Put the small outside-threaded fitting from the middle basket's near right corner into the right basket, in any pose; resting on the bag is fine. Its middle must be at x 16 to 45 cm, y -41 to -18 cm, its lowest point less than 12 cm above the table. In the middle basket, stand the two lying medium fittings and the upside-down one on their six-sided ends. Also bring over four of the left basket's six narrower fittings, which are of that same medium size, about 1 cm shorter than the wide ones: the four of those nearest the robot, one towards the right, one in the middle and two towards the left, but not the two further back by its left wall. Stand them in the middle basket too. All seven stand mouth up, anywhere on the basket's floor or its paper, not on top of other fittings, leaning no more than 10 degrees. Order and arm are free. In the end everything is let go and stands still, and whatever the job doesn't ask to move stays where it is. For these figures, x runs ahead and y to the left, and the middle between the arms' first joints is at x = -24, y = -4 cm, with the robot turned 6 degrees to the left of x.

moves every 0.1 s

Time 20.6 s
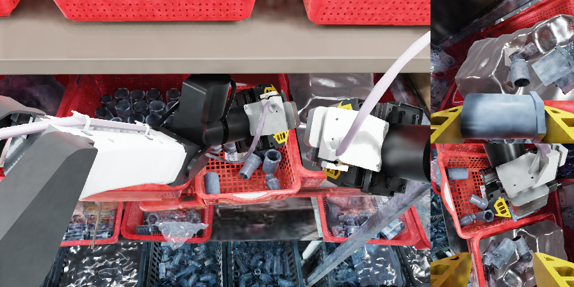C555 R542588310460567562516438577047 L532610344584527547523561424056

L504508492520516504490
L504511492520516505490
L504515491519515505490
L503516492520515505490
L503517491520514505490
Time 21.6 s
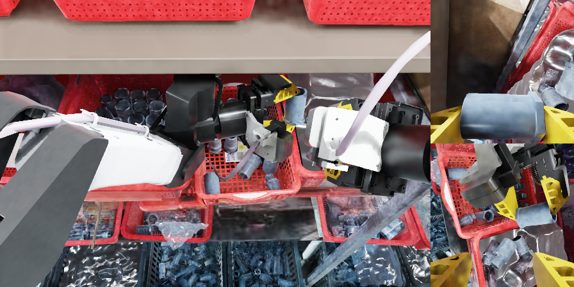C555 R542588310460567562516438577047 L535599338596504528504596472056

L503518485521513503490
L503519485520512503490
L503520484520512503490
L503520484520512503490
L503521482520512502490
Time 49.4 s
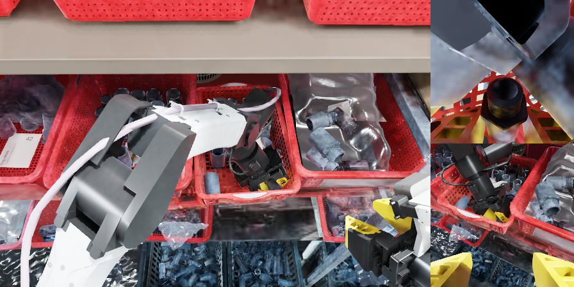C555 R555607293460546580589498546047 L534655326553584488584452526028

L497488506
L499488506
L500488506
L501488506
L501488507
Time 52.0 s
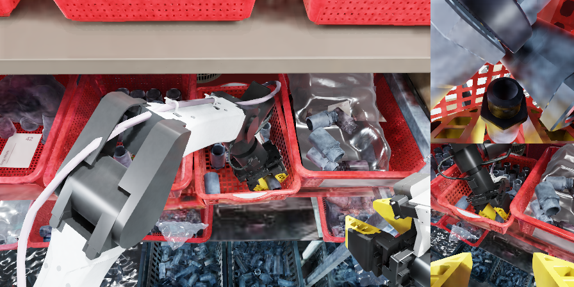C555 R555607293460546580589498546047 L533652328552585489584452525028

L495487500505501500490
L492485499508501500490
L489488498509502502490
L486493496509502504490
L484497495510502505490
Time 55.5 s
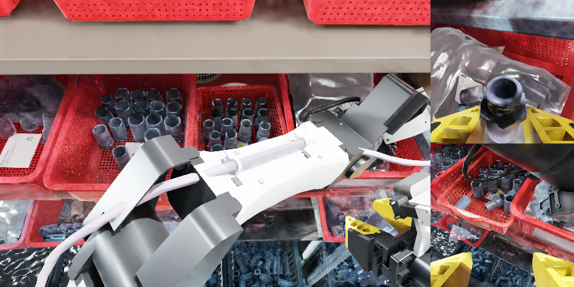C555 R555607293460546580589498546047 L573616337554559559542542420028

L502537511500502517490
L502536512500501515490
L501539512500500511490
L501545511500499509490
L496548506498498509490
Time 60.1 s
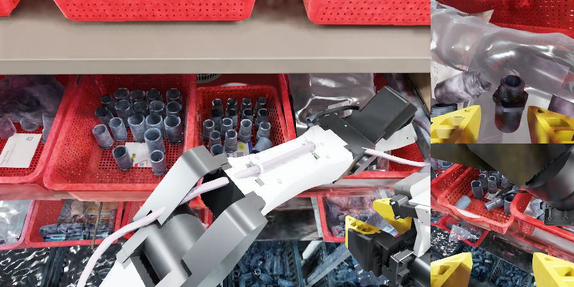C555 R555607293460546580589498546047 L572630343543569559533549419037

L503504494
L503503494
L503503494
L503503494
L502503495
L502503495
L502503494
L502503494
L502503494
L502503494
L502504494
L502503494
L500505499
L498507504
L499497503
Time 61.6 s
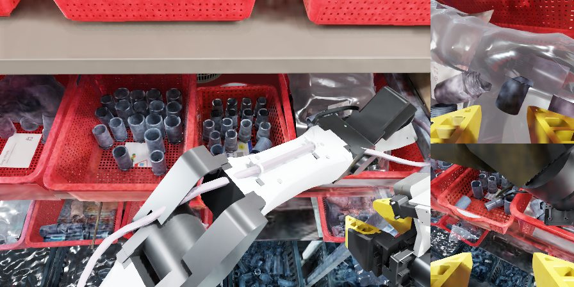C555 R555607293460546580589498546047 L572631343543569559533549419037

L499487502
L500479501
L503470500
L506468500502502497500
L508469500503502496500
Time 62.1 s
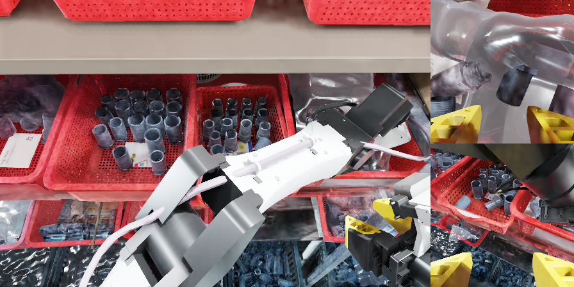C555 R555607293460546580589498546047 L570632343539572557531547418037

L509468501503502495500
L509469500503502495500
L509468500503502495500
L509468500503502495500
L509470501503502494500
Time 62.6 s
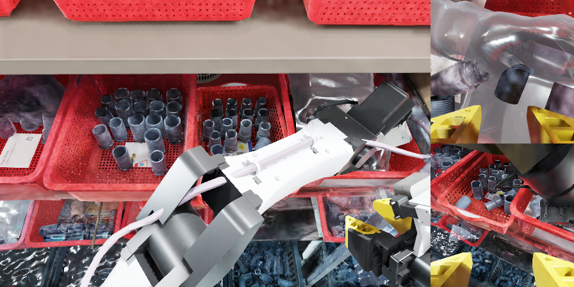C555 R555607293460546580589498546047 L570631342540574555530546416037

L508472503504501494500
L504475505504500495500
L502476506504499496500
L501477506504499497500
L500478507504498497500
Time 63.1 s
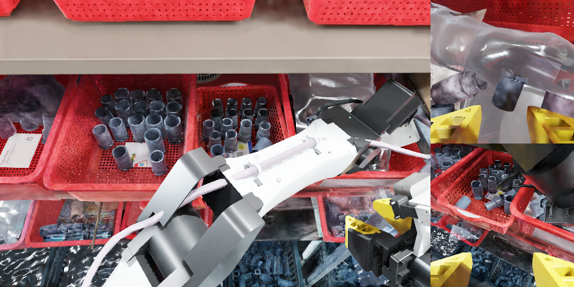C555 R555607293460546580589498546047 L572629342543572554530546416037

L498482506504498498500
L498485505503499498500
L497490504
L496498503
L495506502
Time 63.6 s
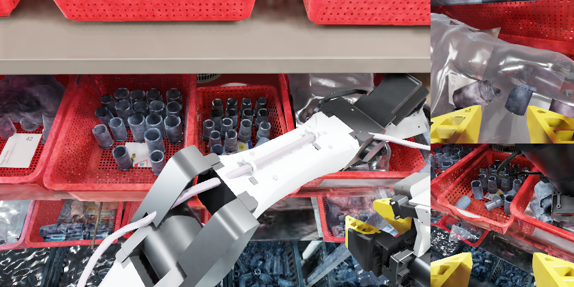C555 R555607293460546580589498546047 L573623343545569557531547418037

L496509501
L496509500
L497509500
L498507499
L499504500
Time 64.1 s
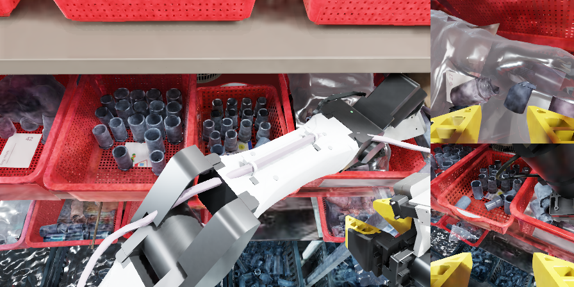C555 R555607293460546580589498546047 L573624343544569557531548418037

L499504500
L499503500
L500503499
L500502499
hold
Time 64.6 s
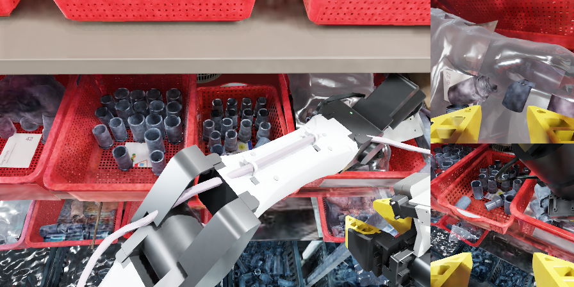C555 R555607293460546580589498546047 L573625342544570557531547418037

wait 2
L500497497500499498500
L499493494500499495500
L497490491499498493500
L497484489499498490500
L497481487498498487500
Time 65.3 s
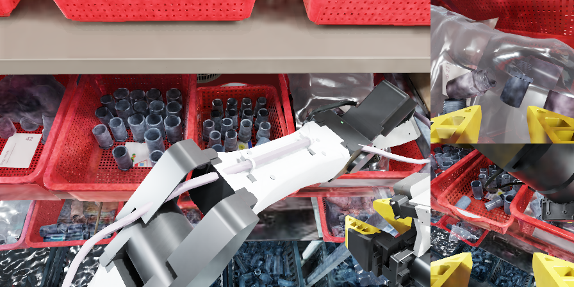C555 R555607293460546580589498546047 L571625341547566559535547419037

L497484483497498486500
L494487478495497485500
L491489475494497484500
L485488472492495483500
L481486470491494482500
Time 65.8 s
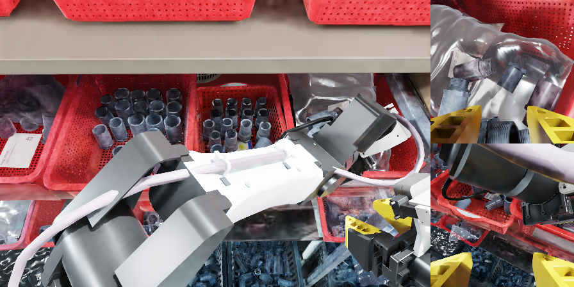C555 R555607293460546580589498546047 L564621334555557561548538421037

L471485469488491482500
L462486469485489481500
L456487472483486482510
L452488476481485483510
R493503506496500500500 L450490481480484484505
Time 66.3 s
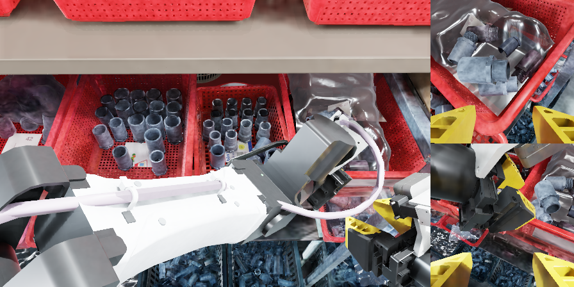C555 R555607293460546580589497546047 L547617321557556560565514426046

R487507512493501501500 L447491486480482485500
R479505522489503503500 L445494488480482486500
R478504529485508504500 L446496487480482487500
R472513536478511505500 L446497488479483487500
R470515543475515505500 L448496488479483487500
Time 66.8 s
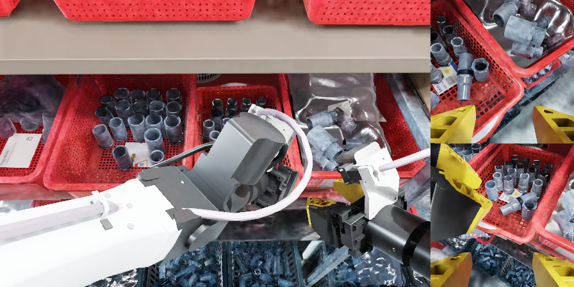C555 R541610302455556569585505552047 L522613315550562560582488444046

R468521545473516505492 L450495488479484486500
R468523545474517504492 L453495487479486486500
R467522543476516503500 L454496487477487485500
R464518543478514503500 L455496486476489485500
R464519540478512504500 L464497486479491486500
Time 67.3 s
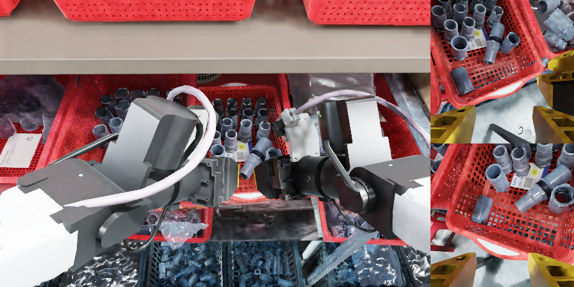C555 R525622318460578547590525536039 L500610310547570554588464469046

R463522536477511504500 L473497486482494487500
R464524530477510504500 L488502489487498491500
R464524526478508504500 L497506493490500494500
R467526521477507505500 L503507495493501496500
R467528517476506506500 L502507496494501498500
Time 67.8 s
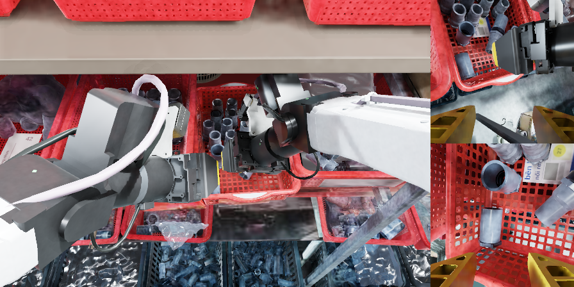C555 R512634328461590522592536517039 L495608308552570549585454476046

R470527511482504505500 L501508497495500499500
R473526507489503505500 L500508498495500499500
R484521495492502503500 L500508498495500500500
R492519488492501501500 L500508498496500500500
R496512490494500500500 L500506499
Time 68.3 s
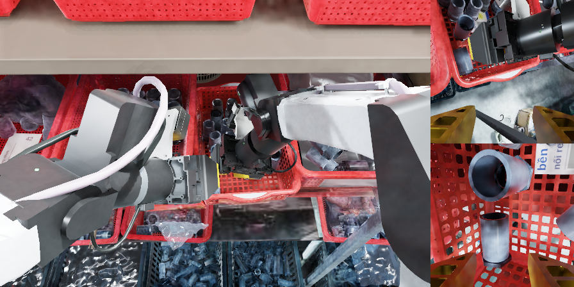C555 R507643329459591510591540508039 L495609307552572546585452478046

R496510491495500500500 L500503500
R496509491496500500500 L500502500
R496508492496500500500
R496509491496500500500
R496508492496500500500
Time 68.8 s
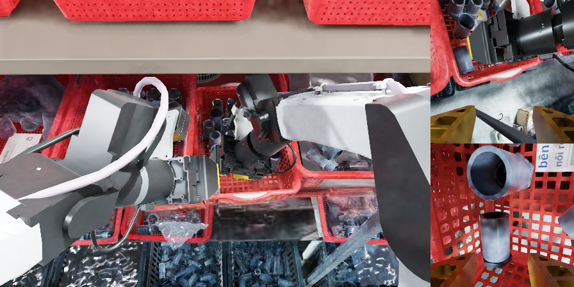C555 R507644328459591509591540507039 L495610307552572546585452478046

R497508492497500500500
R499506495
R500503497
hold
hold
hold
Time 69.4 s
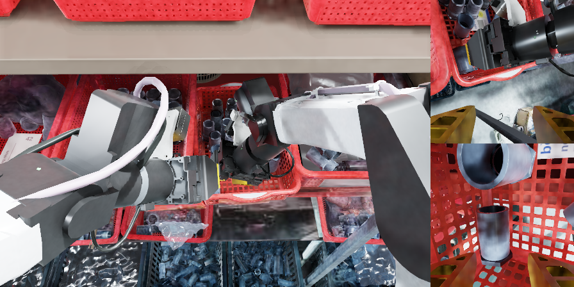C555 R506645326459591507591540506039 L495610307552572546585452478046

R499500501500498501500
R498501500
R498503500500496503500
R497503500501495504500
R497504500501494505500
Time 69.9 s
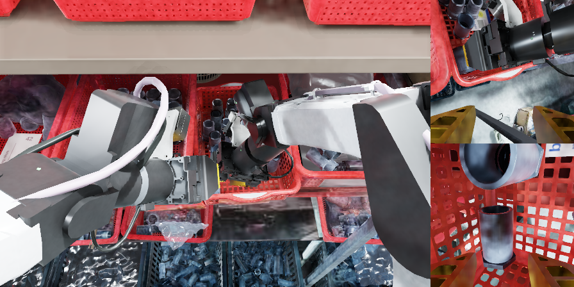C555 R505646326456590505590543508039 L495610307552572546585452478046

R497505499501493505500
R497508500500494505500
R497510500501495504500
R497511501501497502500
R497511501
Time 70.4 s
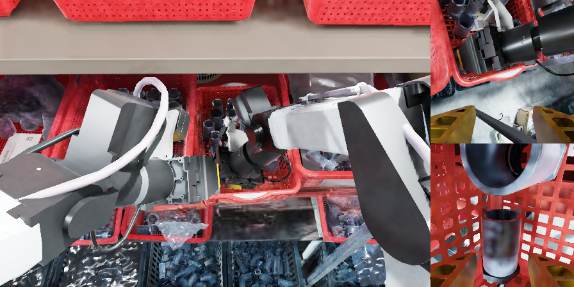C555 R503650326452588503587547513039 L495610307552572546585452478046

R496511501
R495512500
R495510499
R496508499
R496506499
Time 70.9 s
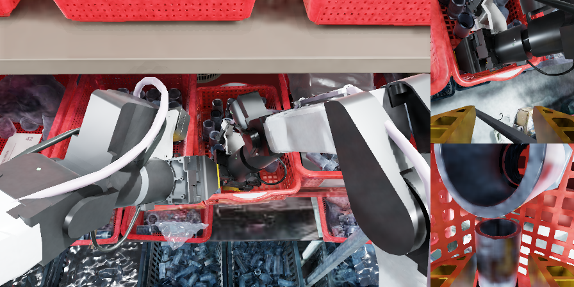C555 R502653326452588504587547513039 L495610307552572546585452478046

R497504498
R497503498
R496502498
R497503498499499499500
R498503498500499498500
R499503499500499495500
R500502499501499493500
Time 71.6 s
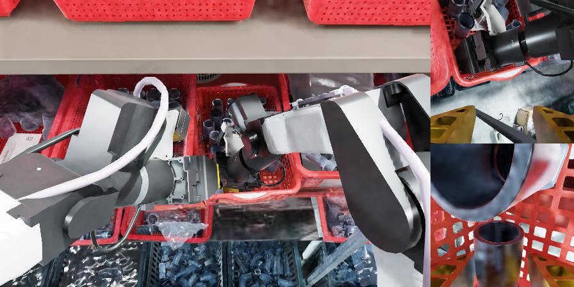C555 R502655326454589503588545513039 L495610307552572546585452478046

R500501500501499492500
R501499503502499491500
R501499503503499490500
R502500504503499490500
R502500504503499490500
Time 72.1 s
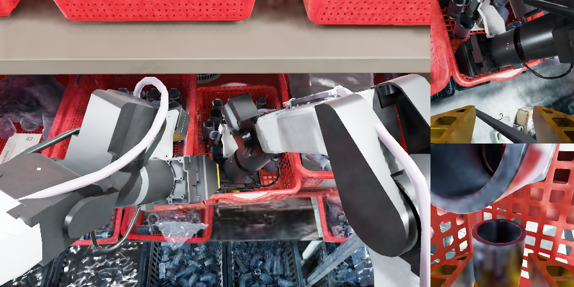C555 R503656325464593504593536513038 L495610307552572546585452478046

R502499505503499490500
R502499505503499491500
R501499505503499492500
R500499505503499495500
R499498505502500497500
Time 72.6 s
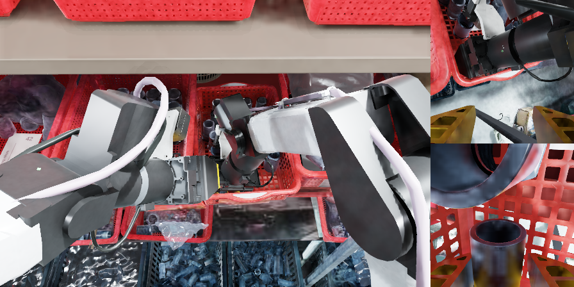C555 R504656325472596505595527515038 L495610307552572546585452478046

R499498505
R499498505
R498498505
R498498505
R498498504
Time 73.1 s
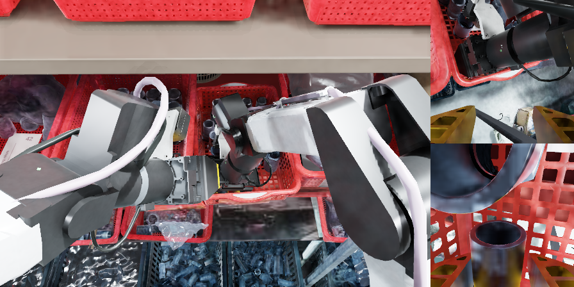C555 R505656325474596505596525515038 L495610307552572546585452478046

R498498504
R498498503
R498498503
R498498502
R498498502
R498498502
R498498501
R498498501
R498498501
R498498501
R498498501
R498498501
R498498501
R498498501500500501462
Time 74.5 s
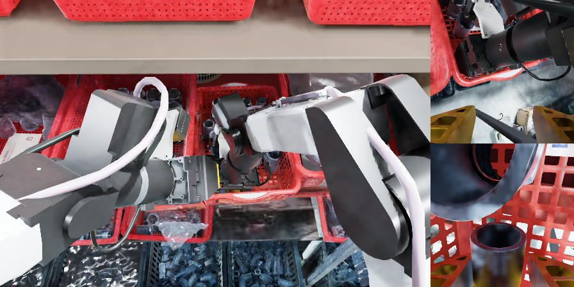C555 R504656326474596506596525515036 L495610307552572546585452478046

R498498501500500501462
R501500499500500500468
R501500499500500500468
R501500499500500500468 L500508502499501495500
L501515504498502489500
R499485504501500500490 L501524507493504483500
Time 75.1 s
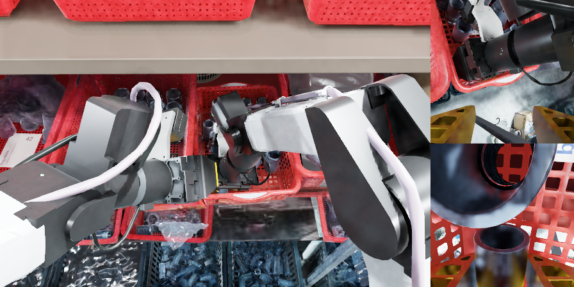C555 R504656326474596506596525515033 L495613310556568547582447478046

R497469509503500501490 L502529507489506479500
R503471507505499502490 L506514518486510477500
R510477503507498503490 L509496526485513476500
R521470504513494507490 L512474532486513480500
R532464504516491508490 L513457533489514485500
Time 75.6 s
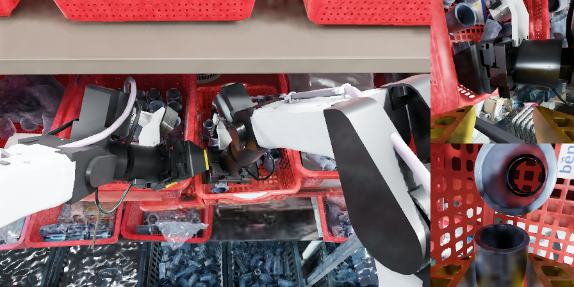C555 R504649328467594512593530520033 L494620319572563528568427490046

R539461503517488508490 L517462525494512490500
R541462504519487507490 L520473521500509493500
R532468497518484506490 L523500507499506495500
R525473491517482505490 L526521498497503497500
R516478487516480504490 L522519495497503498500
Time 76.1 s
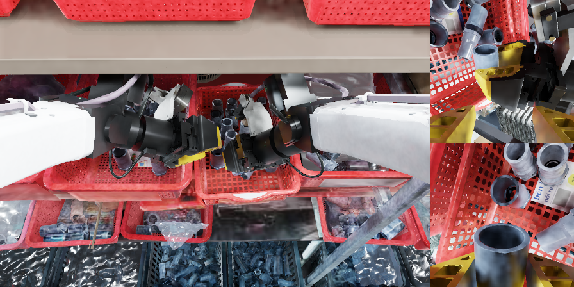C555 R513634331451583526583536543033 L500618325578559520562423486046

R512482486516479504490 L512514491494501499500
R509486485516479504490 L504505497496500499500
R508489485516479504490 L503501499
R507491484515479503490 L503500499
R506492485515479503490 L504500499
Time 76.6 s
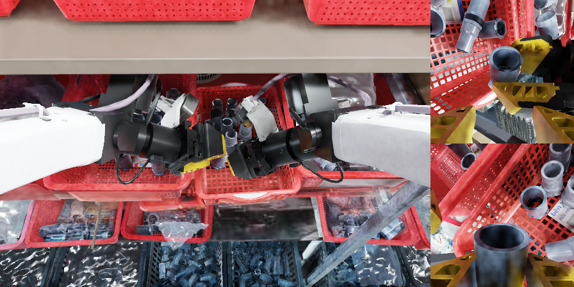C555 R512629328436573525564532570033 L502620323578560518562422489046

R505491489517478503490 L503500499
R504491493518478502490 L503500499
R504493492517478501490 L503498500
R504496491516479500490 L502498500
R508502490510486499490 L502497500
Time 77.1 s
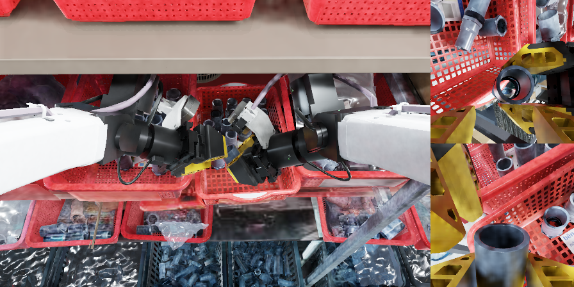C555 R510626324426565519540520589033 L502621323578560517562422490046

R510507491505493499490 L501498501
R511509493 L501498501
R512510494 L501498501
R512510494498501497490 L500498502
R513511494497502497490 L500498502
